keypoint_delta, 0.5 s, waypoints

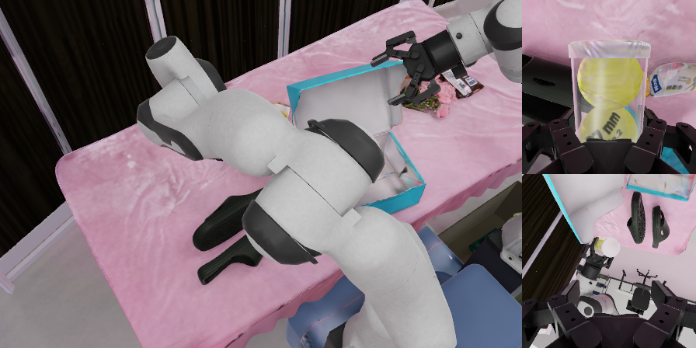R 254 796 754, -83 54 -12, 34 32 -88, 85. L -87 1002 747, 33 94 -1, 29 -9 95, 68. Camera 1213, 0 84 55, 100 0 0

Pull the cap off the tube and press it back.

R411518458498500501501496490 L556465454505494474552483546
